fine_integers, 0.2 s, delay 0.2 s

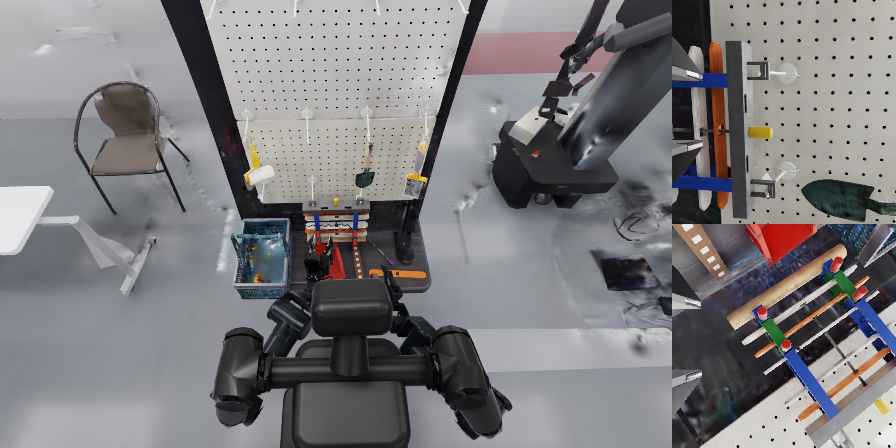R 430 -134 171, 96 26 -6, 20 -56 81, 47. L 468 73 346, 99 -12 -2, -12 -99 1, 44. Camera -156 18 1342, 57 1 -82, 0 -100 -1
43041,-13397,17126,16515,11300,17807,4677,46803,7303,34576,21807,-1140,21289,4440

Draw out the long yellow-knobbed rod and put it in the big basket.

44639,-13014,17638,14994,12289,17184,3809,50257,4518,37407,21604,-1194,21632,3692
